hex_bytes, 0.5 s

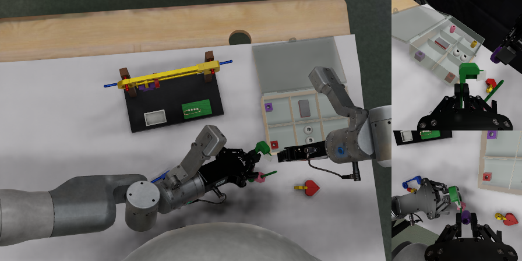R 173 1037 147, -47 88 1, 88 47 12, 14. L 115 1098 156, 83 38 41, 54 -37 -75, 5. Camera 1190, 0 98 19, 100 0 0

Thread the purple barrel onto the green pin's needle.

72B7A17CA8907F780CFFF8028007F97EF8107F8FFF
